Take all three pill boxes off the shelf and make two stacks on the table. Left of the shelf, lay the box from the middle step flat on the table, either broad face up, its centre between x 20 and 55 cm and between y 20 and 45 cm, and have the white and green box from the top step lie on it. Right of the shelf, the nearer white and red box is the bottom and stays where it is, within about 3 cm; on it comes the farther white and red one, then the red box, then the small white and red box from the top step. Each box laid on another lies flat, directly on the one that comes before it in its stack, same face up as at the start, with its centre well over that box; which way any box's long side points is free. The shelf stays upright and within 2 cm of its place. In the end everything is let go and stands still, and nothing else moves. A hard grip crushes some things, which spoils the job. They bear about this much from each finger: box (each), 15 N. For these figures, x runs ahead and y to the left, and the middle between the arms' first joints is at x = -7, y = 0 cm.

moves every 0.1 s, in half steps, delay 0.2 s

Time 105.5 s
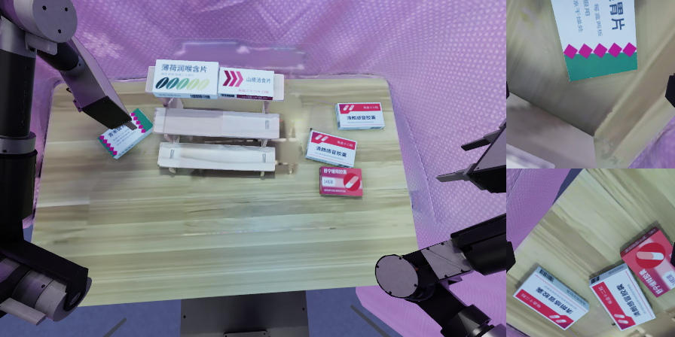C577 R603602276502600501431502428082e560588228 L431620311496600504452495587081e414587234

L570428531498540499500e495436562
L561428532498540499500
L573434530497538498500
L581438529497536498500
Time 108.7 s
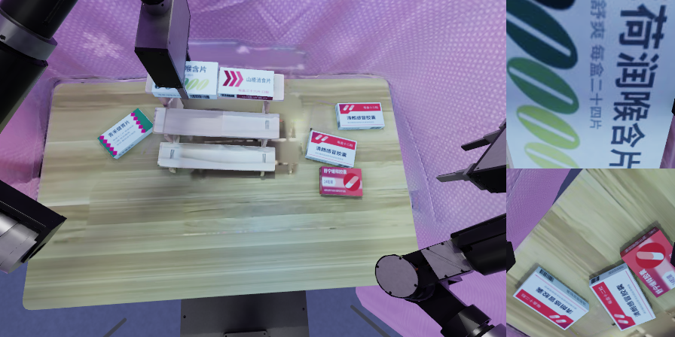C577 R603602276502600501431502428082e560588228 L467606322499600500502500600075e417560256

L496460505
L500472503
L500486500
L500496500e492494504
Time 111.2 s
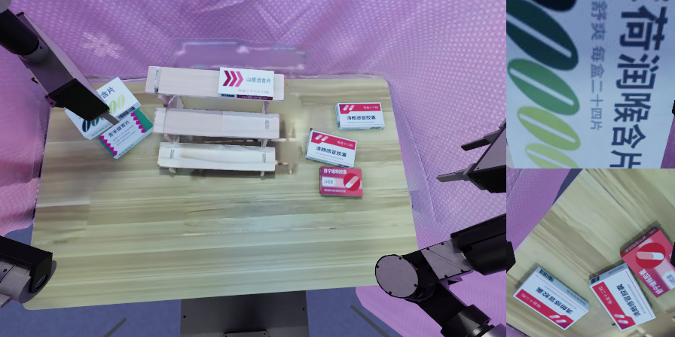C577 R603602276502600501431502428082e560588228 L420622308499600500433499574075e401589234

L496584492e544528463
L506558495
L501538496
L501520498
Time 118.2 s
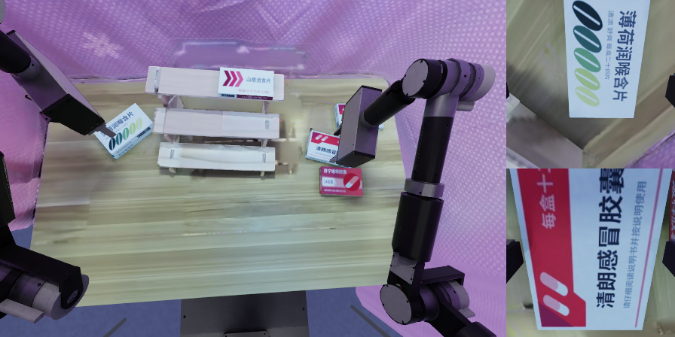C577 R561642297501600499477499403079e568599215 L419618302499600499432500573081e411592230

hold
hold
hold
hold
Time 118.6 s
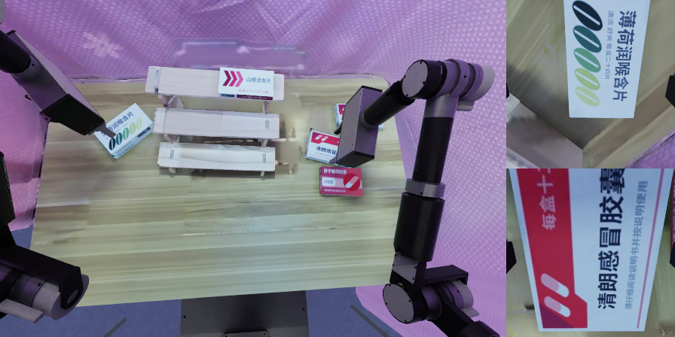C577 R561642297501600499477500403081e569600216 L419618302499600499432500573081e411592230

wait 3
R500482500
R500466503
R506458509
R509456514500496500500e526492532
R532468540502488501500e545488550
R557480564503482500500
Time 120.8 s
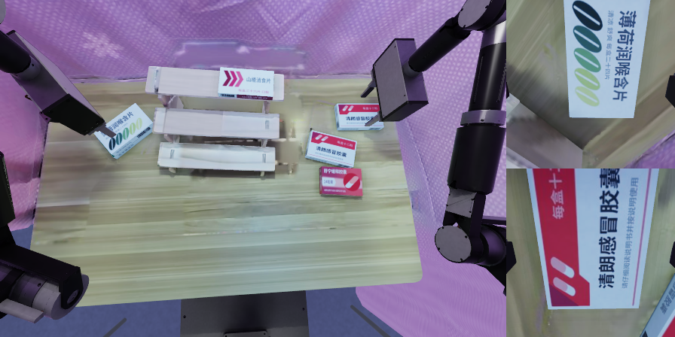C577 R584638323500600500502500400081e589590239 L419618302499600499432500573081e411592230

R500544497500498500500
R500538497
R500528497
R498514499500500500491
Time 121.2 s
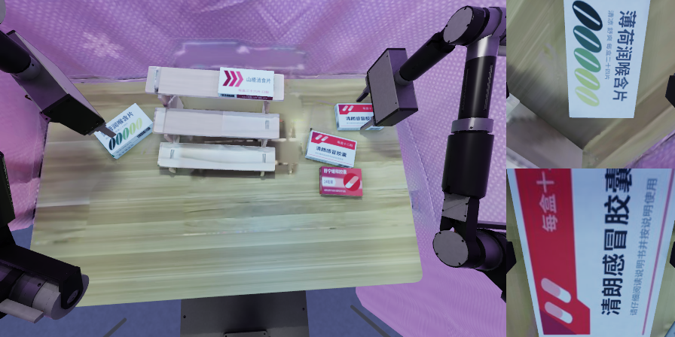C577 R584646323500600500503500400081e589591237 L419618302499600499432500573081e411592230

R500504500500500500491
hold
hold
hold
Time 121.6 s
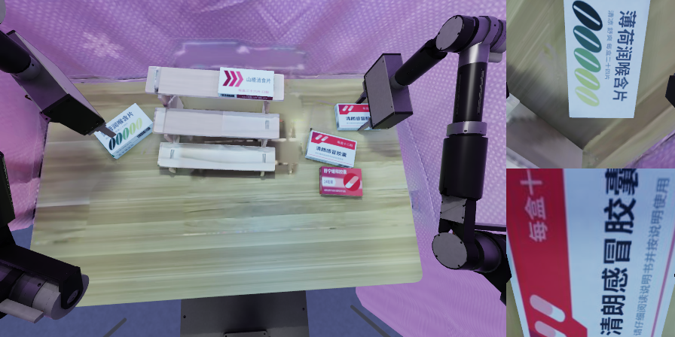C577 R584648323500600500503500400073e589592236 L419618302499600499432500573081e411592230

hold
R500488500
R500476503
R500464503
R499454502
R499462502
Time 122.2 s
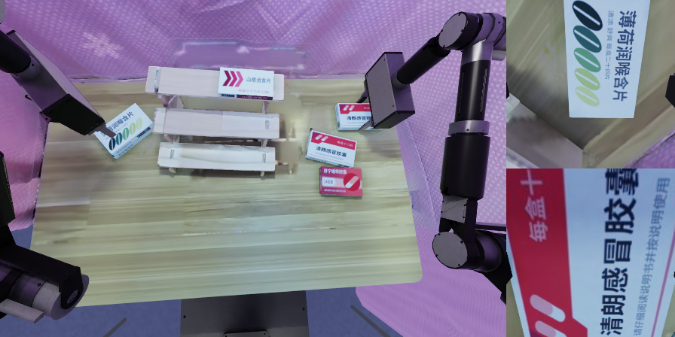C577 R584645322500600499503499400073e589591237 L419618302499600499432500573081e411592230

R499472502
R497486500
R500496500
hold
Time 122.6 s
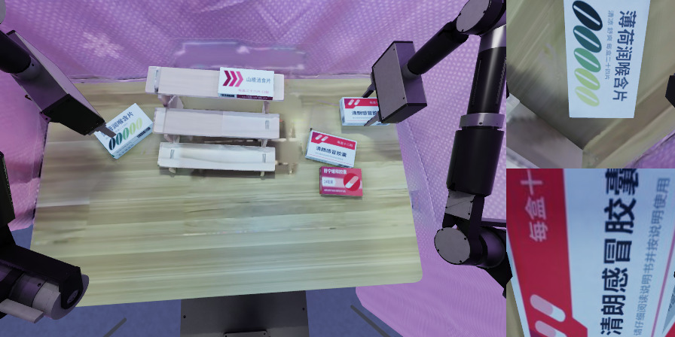C577 R584638323500600500503500400073e589590238 L419618302499600499432500573081e411592230

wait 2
R491500488500502500500
R481500478500506500500
R465496460500512500500
R451490445498516499500
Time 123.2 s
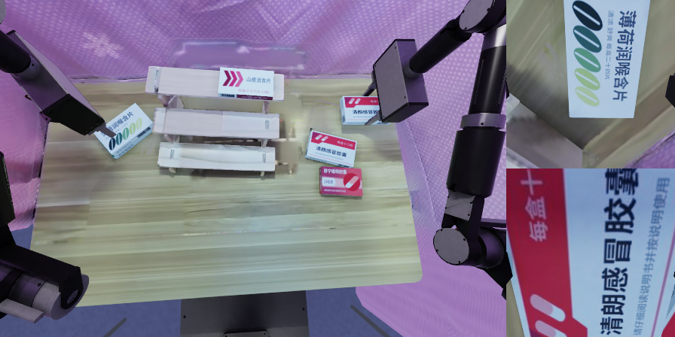C577 R582637321500600500501500400073e587591236 L419618302499600499432500573081e411592230

R436490429498520499500
R426490419500522500500
R430498424500520500500
R439504435500518500500
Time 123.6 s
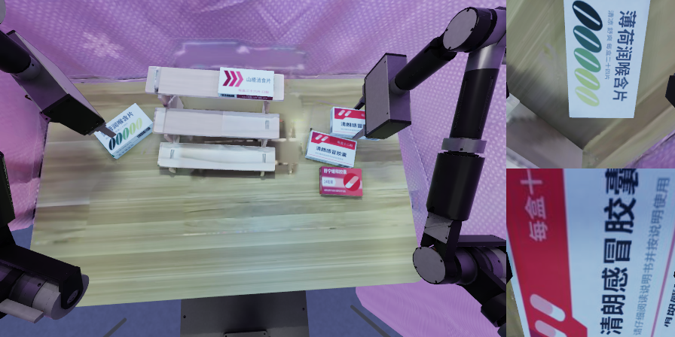C577 R570635307501600499486499401073e579596228 L419618302499600499432500573081e411592230

R458514456500512500500
R474524475
R490530490
R501532496e522510491
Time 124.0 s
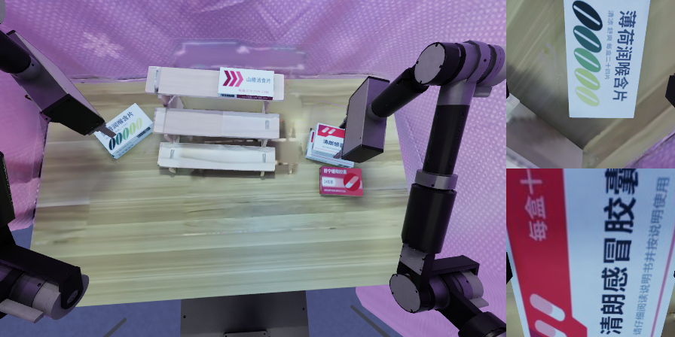C577 R561638297501600499477499403073e573599219 L419618302499600499432500573081e411592230

R504522498e527508498
R506512499
R502504501500502500509
R500500503500502500509
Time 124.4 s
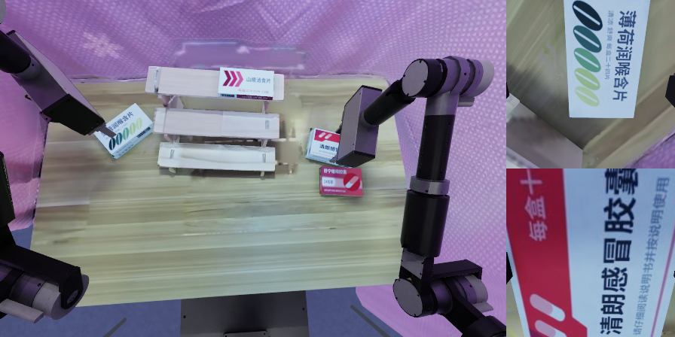C577 R561642297501600499477499403073e575601217 L419618302499600499432500573081e411592230

hold
Re510502503
Re510502503
hold
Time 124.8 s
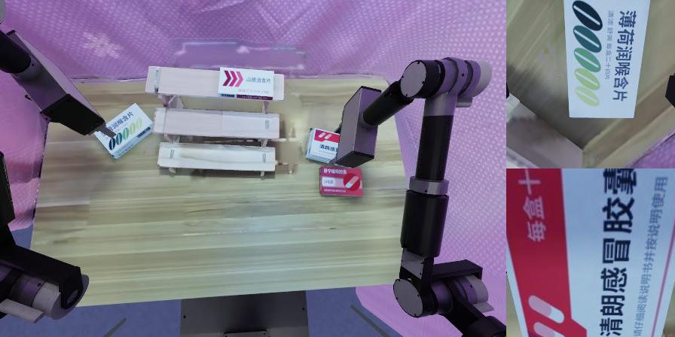C577 R561643296501600499477499403082e575601217 L419618302499600499432500573081e411592230

hold
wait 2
R500486500
R500474500
R500470500
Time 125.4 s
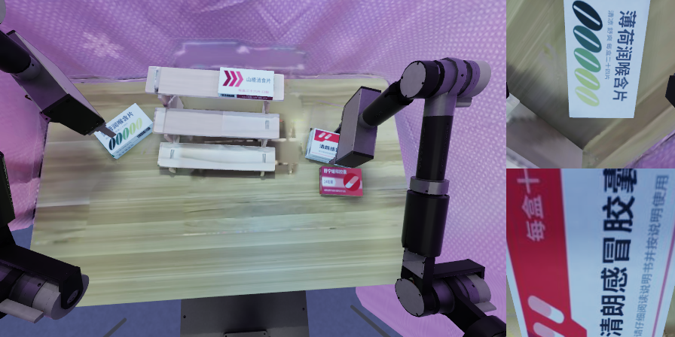C577 R561642296501600498477499403082e576601218 L419618302499600499432500573081e411592230

R500472500
R499478482500498500500
R497484465500496500500
R495494441500490500500e518522461
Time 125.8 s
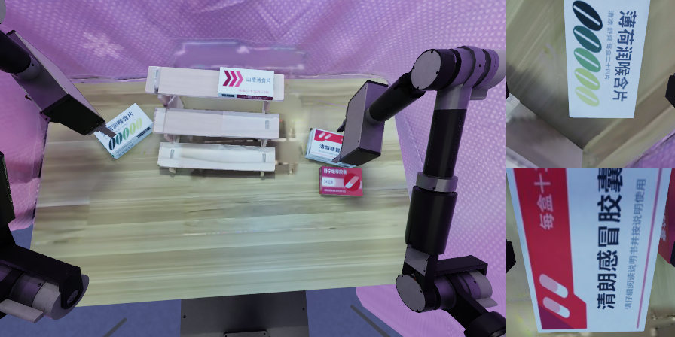C577 R561636296501600499477500403082e577601217 L419618302499600499432500573081e411592230

R491502423500484500500e523530444
R494514425500484500500
R492518431500484503500
R496514449500488503500
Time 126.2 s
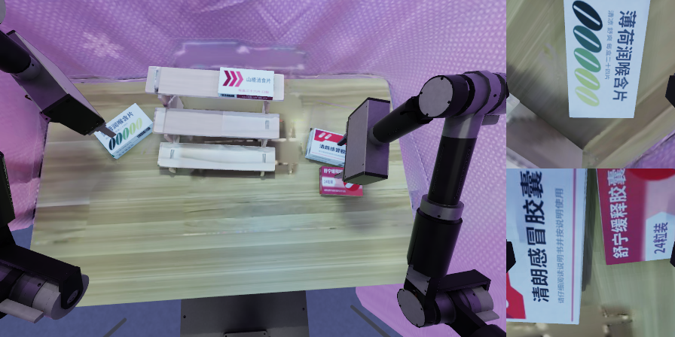C577 R560636282501600499486500401082e579605210 L419618302499600499432500573081e411592230

R498512466500492500500
R498506483
R498502496
hold
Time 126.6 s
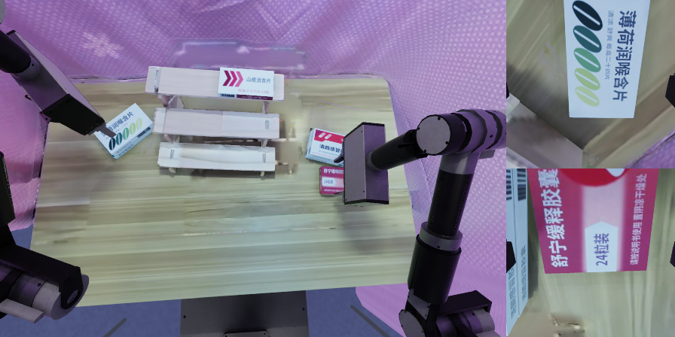C577 R559638274500600500492500400082e580608202 L419618302499600499432500573081e411592230

hold
R500512497
R500526497500496500500
R500538497
R500544497500496500500
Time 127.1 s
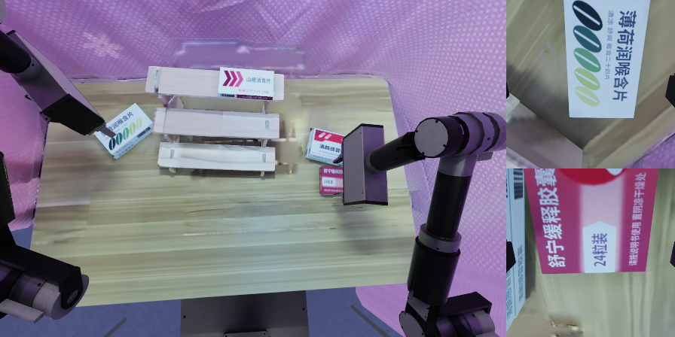C577 R559640274500600500494500400082e581608200 L419618302499600499432500573081e411592230

R501538496
R501530496
R501516498498500499489
R500504500498500499489
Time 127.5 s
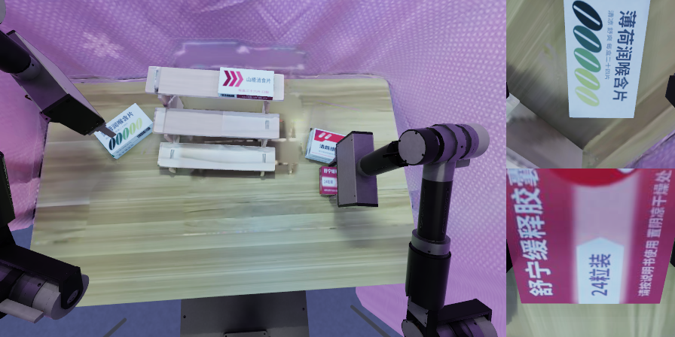C577 R559648274500600500495500400082e582609197 L419618302499600499432500573081e411592230

hold
hold
hold
hold
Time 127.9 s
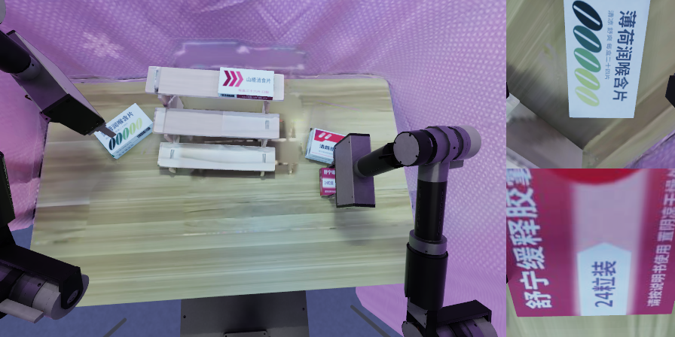C577 R559649273500600499496499400073e582609197 L419618302499600499432500573081e411592230

R500488500
R499478502
R498464503
R499454502
R500460503
R500472503
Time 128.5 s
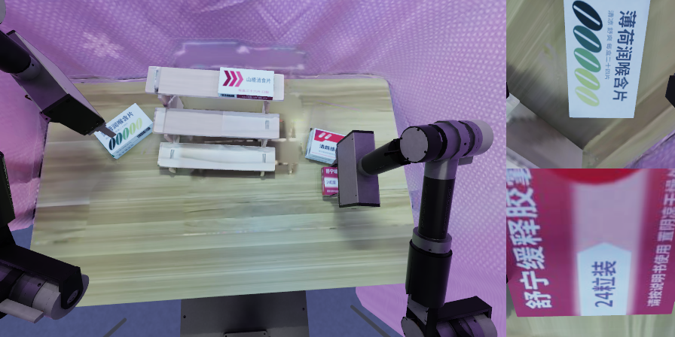C577 R559642273500600499496499400073e582609199 L419618302499600499432500573081e411592230

R500486503
R499496502
hold
hold
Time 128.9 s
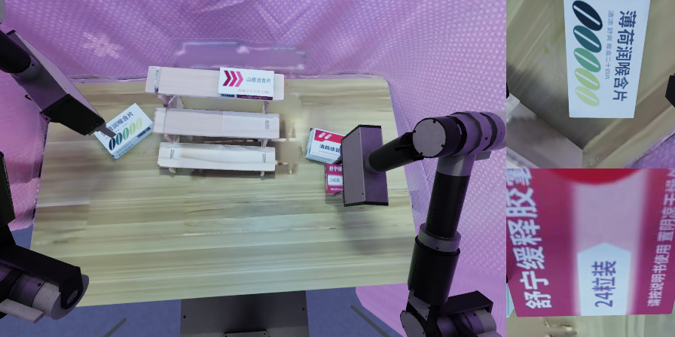C577 R559639274500600499496499400073e581608202 L419618302499600499432500573081e411592230

hold
R500490503
R498478506
R494470531500508500500
R491468551500514500500
R486470575501516498500
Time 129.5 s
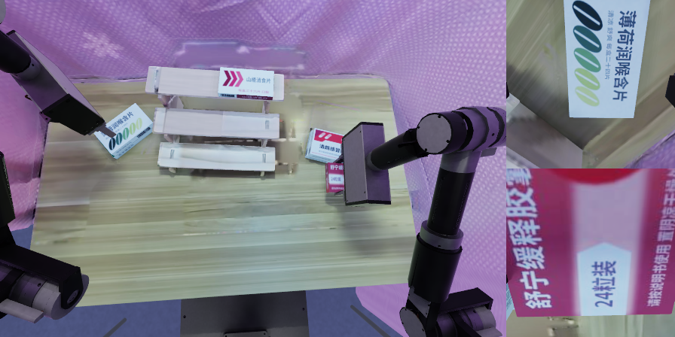C577 R558635276500600498494498400073e579606206 L419618302499600499432500573081e411592230

R482474589501520498500
R482486582500518500500
R485498572498516499500
R492518544498510499500
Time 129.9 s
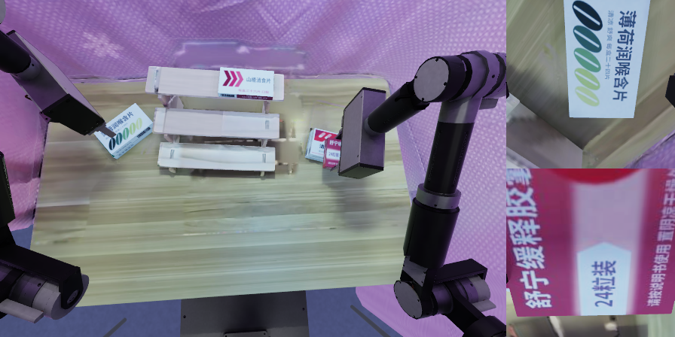C577 R555630292501600499480499402073e575600218 L419618302499600499432500573081e411592230

R495532519e514500505
R499532504e518508496
R504530501
R501518498
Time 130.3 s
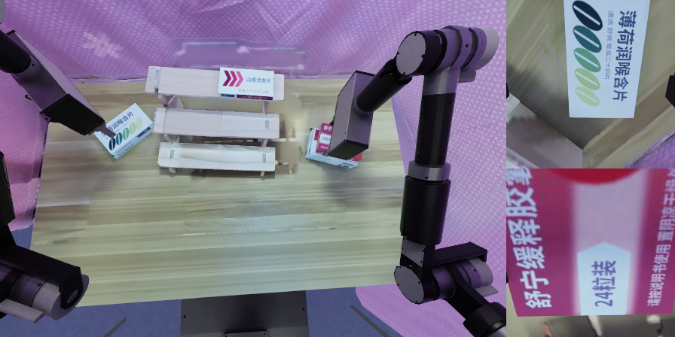C577 R554635299502600498476498403073e574598223 L419618302499600499432500573081e411592230

R501510498
R499504502500502500509
R499500502500502500509
Re515502504
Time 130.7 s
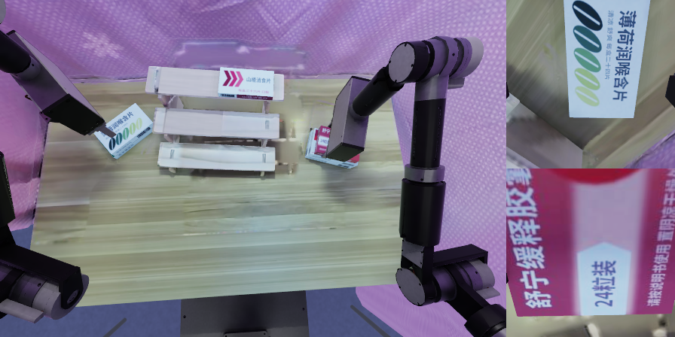C577 R554638299502600498476498403079e576598223 L419618302499600499432500573081e411592230

Re515502504
R504502501
hold
hold
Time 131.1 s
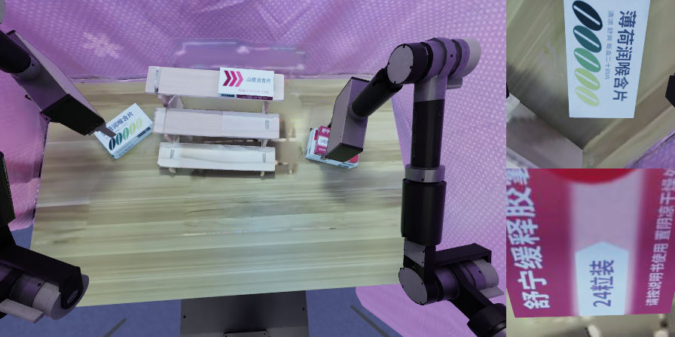C577 R554638298502600498475498403082e577599223 L419618302499600499432500573081e411592230

hold
hold
hold
hold
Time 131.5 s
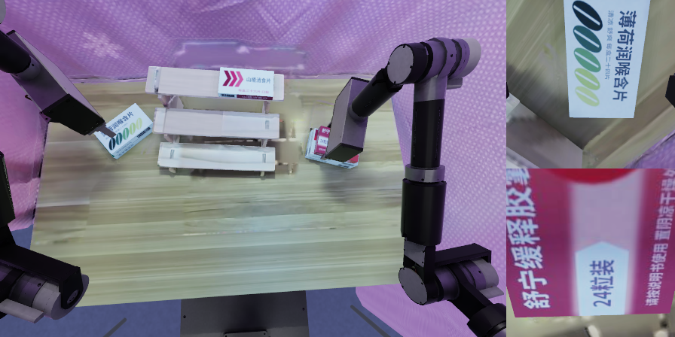C577 R554638298502600498475498403082e577599223 L419618302499600499432500573081e411592230

hold
R500484500
R501468498
R492456504
R482450507500498503500
R457440520501494506500
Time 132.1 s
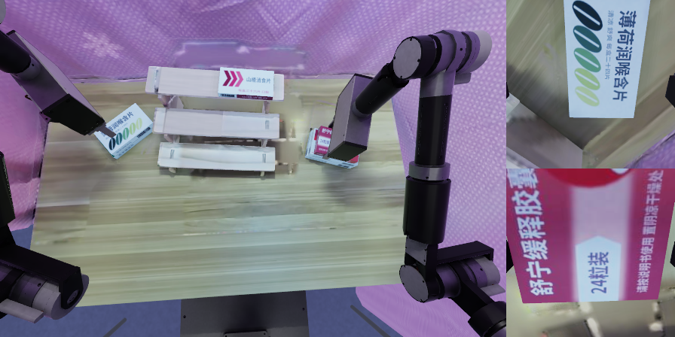C577 R554633298502600497475498403082e576597226 L419618302499600499432500573081e411592230

R437434533502492507500
R417428542503490510500
R408426545504488511500e465442559
R404426547504486511500e466436557
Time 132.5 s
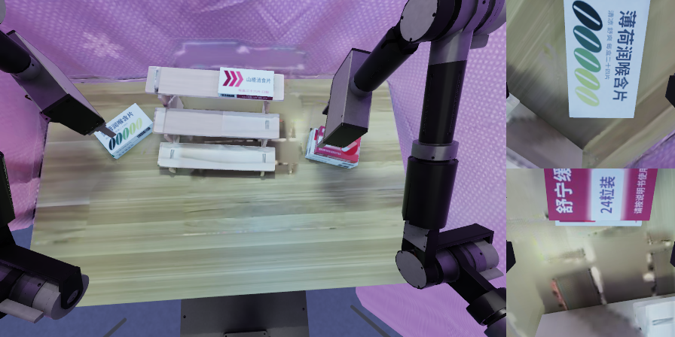C577 R542620304497600498480498402082e570589234 L419618302499600499432500573081e411592230

R405428548503488510500
R401432547501488511500
R396434547503488512500
R404450540503490510500
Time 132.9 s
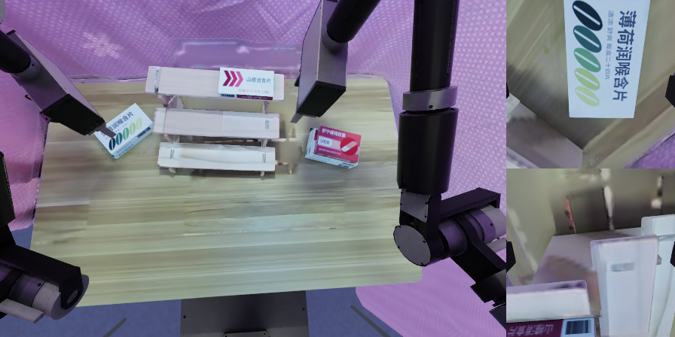C577 R522606314489599499489498401082e562575244 L419618302499600499432500573081e411592230

R412464533501490508500e474434533
R437486520501494506500e487458523
R463502512
R482506504
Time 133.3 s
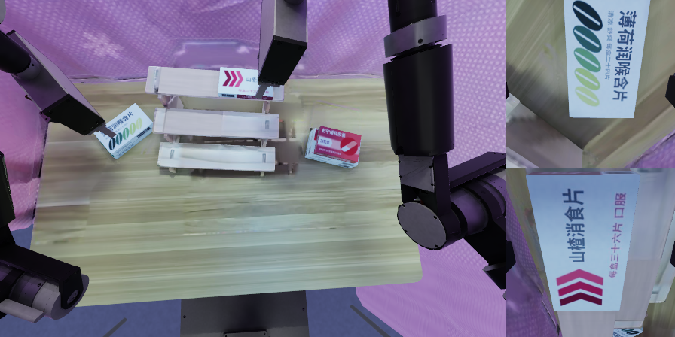C577 R504597322482598501496500400082e555564250 L419618302499600499432500573081e411592230

R496502499
hold
hold
hold
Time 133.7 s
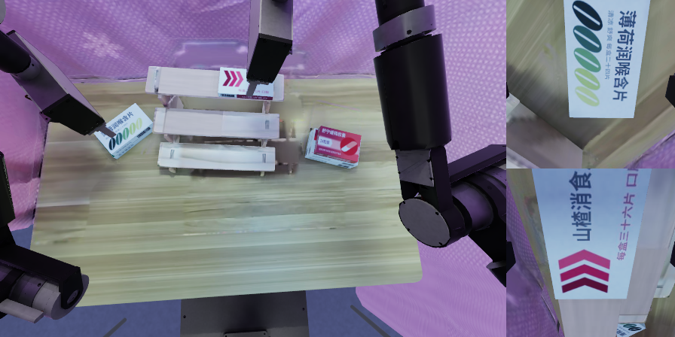C577 R502599321482598500496499400082e554562251 L419618302499600499432500573081e411592230

hold
R499510502
R497522500
R494532501
R491540498
R494532498
R496524499e513508503
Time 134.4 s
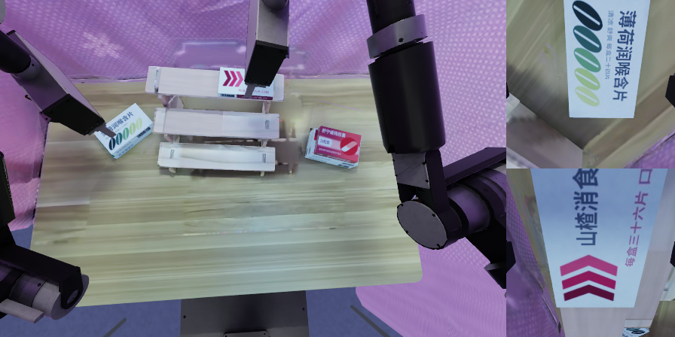C577 R500604322482598500496500400082e555563250 L419618302499600499432500573081e411592230

R497512500500500500477e512504504
R504504501501502498477
R500500500500500500492
hold
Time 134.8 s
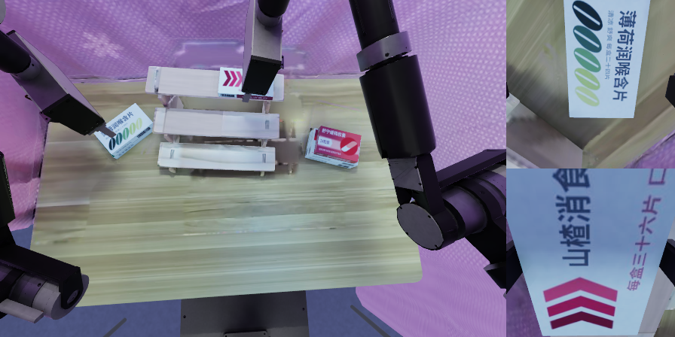C577 R500608321482598500495499400061e556564250 L419618302499600499432500573081e411592230

hold
hold
hold
R502488501
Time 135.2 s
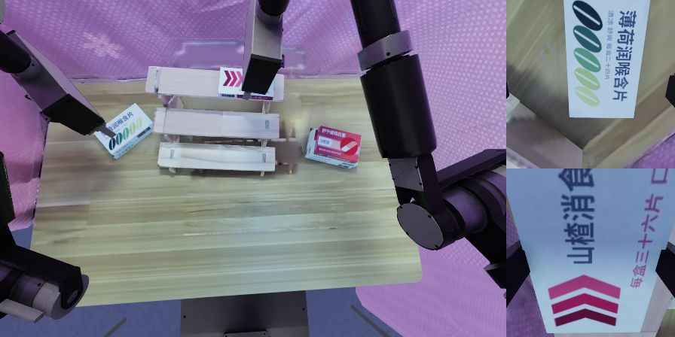C577 R500608321482598500495499400060e555564250 L419618302499600499432500573081e411592230

R502476501
R499462502
R496452499
R497460500
R502472501
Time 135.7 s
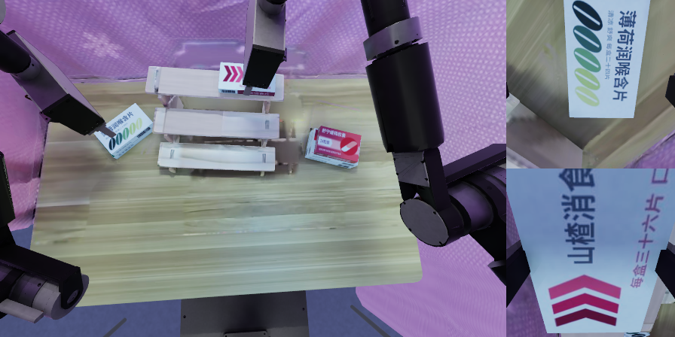C577 R500601322483598500496499400060e555562251 L419618302499600499432500573081e411592230

R503488502
Re510498507
Re508500506
hold
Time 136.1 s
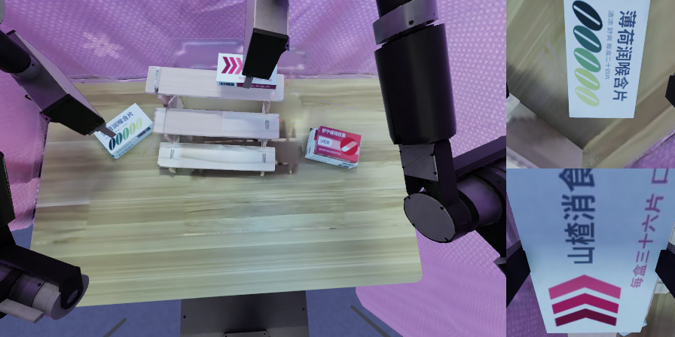C577 R500598322482598500496499400060e555560253 L419618302499600499432500573081e411592230

hold
hold
hold
hold
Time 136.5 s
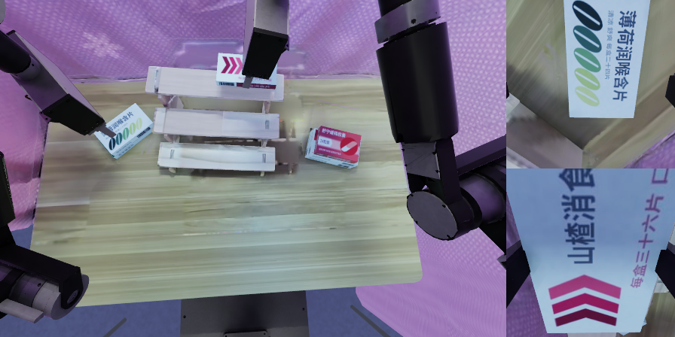C577 R500598322482598500496499400060e556560253 L419618302499600499432500573081e411592230

R511496496
R522492494
R548494486500502500500
R567500478500504500500
R586514470500508500500
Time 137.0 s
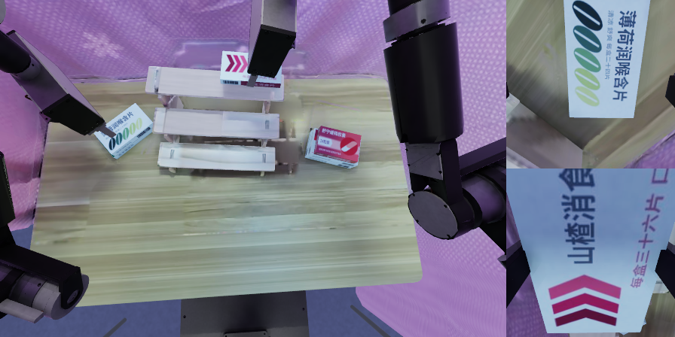C577 R505596320482598500495500400059e559564252 L419618302499600499432500573081e411592230

R600524461498510499500
R606532457498510499500
R604536459500510500500
R604540459501510498500
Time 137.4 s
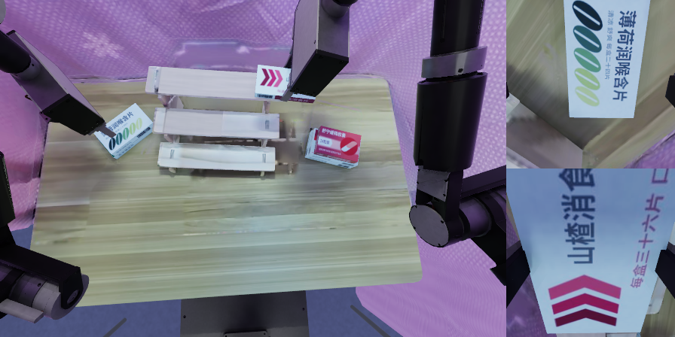C577 R525599313483599501489499401059e569576247 L419618302499600499432500573081e411592230

R604542456500510497500
R598550457498510499500
R596558460498508499500
R586572463498508499500
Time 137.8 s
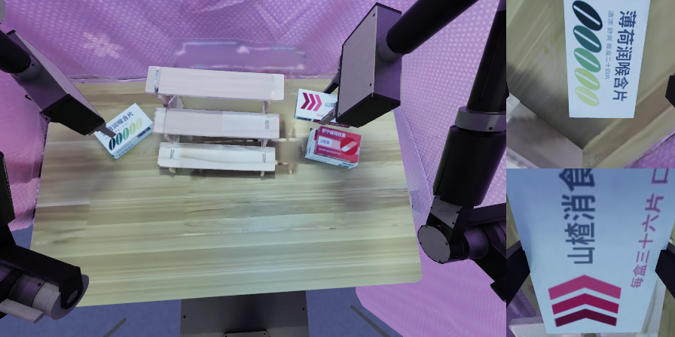C577 R546608304484599502482499402059e582589238 L419618302499600499432500573081e411592230

R576580467498508499500
R547582478
R523578487
R508556493
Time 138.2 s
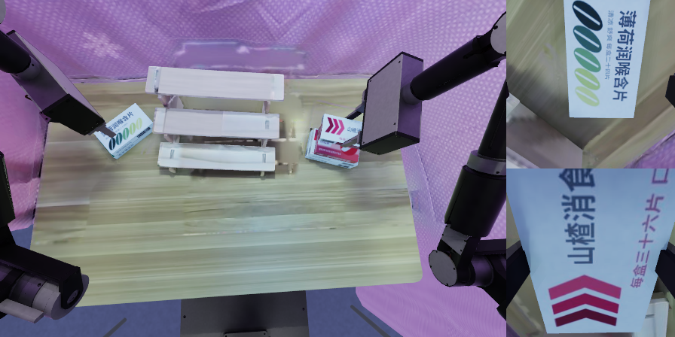C577 R561623298484599502477499403059e591598227 L419618302499600499432500573081e411592230

R504536495
R501520498e491506488
R500510500e490504493
R498504499500500500523
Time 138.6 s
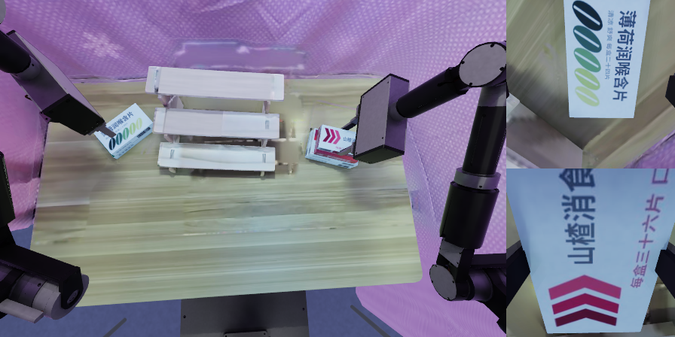C577 R562632297485599502477499403059e593602222 L419618302499600499432500573081e411592230

R498502499500500500523
R500500500500500500506
hold
hold
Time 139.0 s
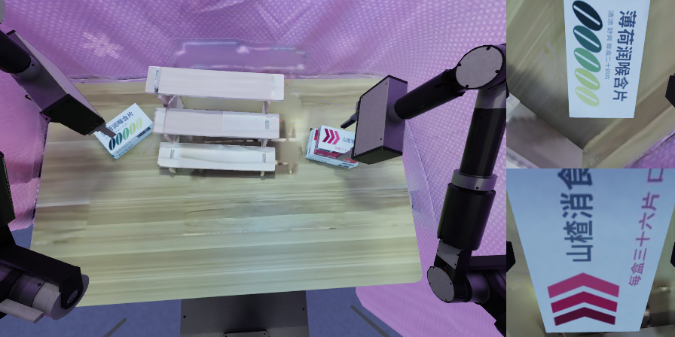C577 R561632297484599502477498403082e592602222 L419618302499600499432500573081e411592230

hold
R497484500
R496466502
R497438500
R500418497
R500412493
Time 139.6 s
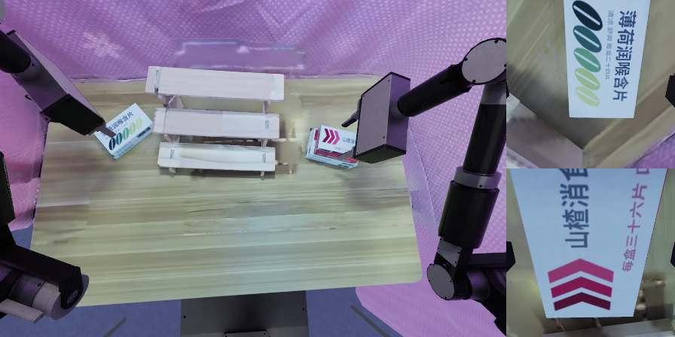C577 R561626296485599501478498403082e592600224 L419618302499600499432500573081e411592230

R501414486
R499438484
R500460487e486492509
R500480493e488496503
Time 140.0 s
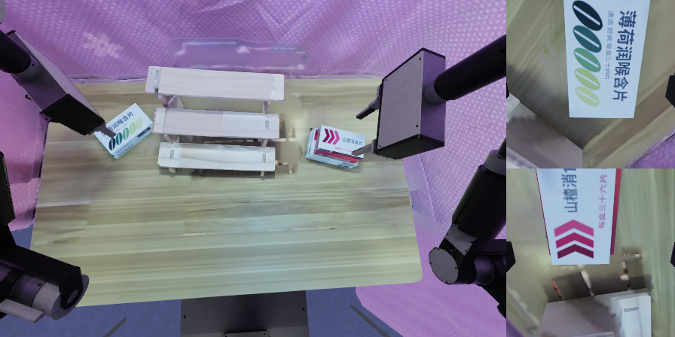C577 R561609294485599503478499403082e590596230 L419618302499600499432500573081e411592230

R498494499
hold
hold
hold
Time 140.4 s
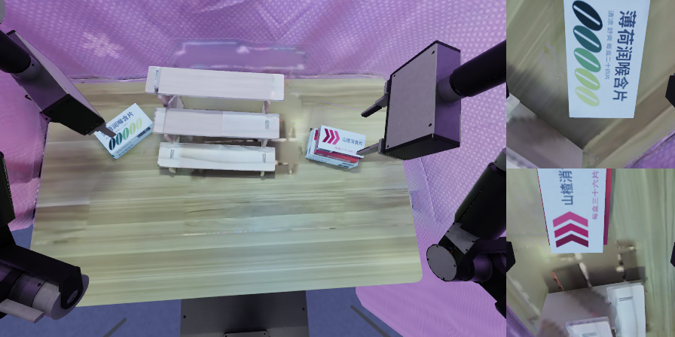C577 R561607293485599502477499403082e589596231 L419618302499600499432500573081e411592230

hold
hold
hold
hold
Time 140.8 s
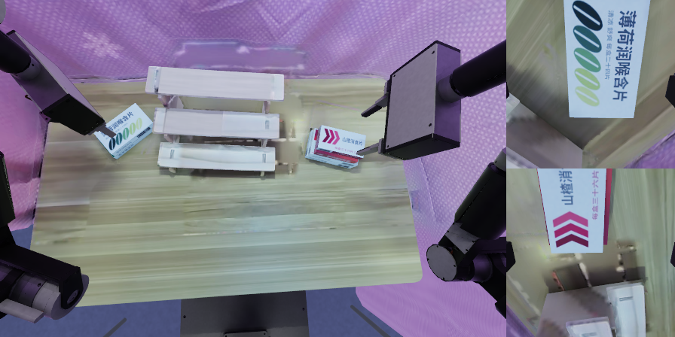C577 R561607293485599502477499403082e589596231 L419618302499600499432500573081e411592230

hold
hold
hold
hold
